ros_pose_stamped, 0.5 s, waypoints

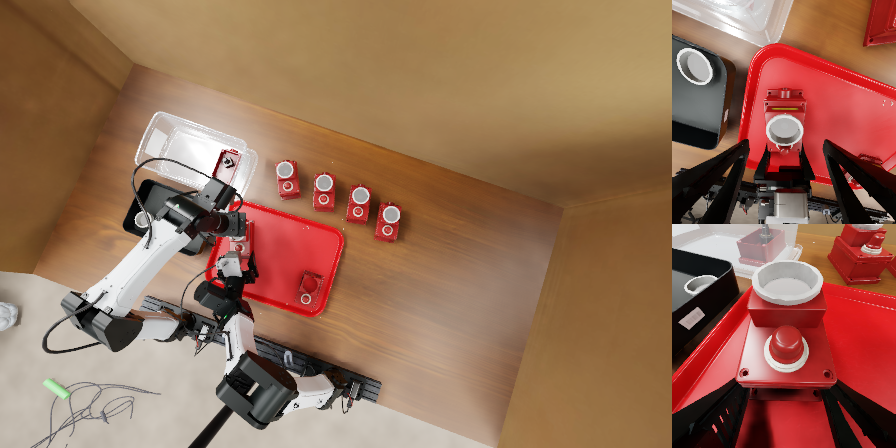R 259 161 21, 76 29 -58, 36 -93 1, 67. L 335 189 124, -1 -1 -100, 36 -93 1, 78. Camera 365 -132 944, 10 4 -99, 34 -94 0
right_pose: {position: {x: 0.2589, y: 0.1608, z: 0.0214}, orientation: {x: -0.874, y: -0.164, z: -0.451, w: 0.080}}
right_gripper: {position: 0.0668}
left_pose: {position: {x: 0.3354, y: 0.1888, z: 0.1242}, orientation: {x: 0.983, y: 0.182, z: -0.006, w: 0.004}}
left_gripper: {position: 0.0777}

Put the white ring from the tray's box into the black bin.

right_gripper: {position: 0.0257}
left_pose: {position: {x: 0.3261, y: 0.1856, z: 0.0877}, orientation: {x: 0.984, y: 0.177, z: -0.005, w: 0.001}}
left_gripper: {position: 0.0779}
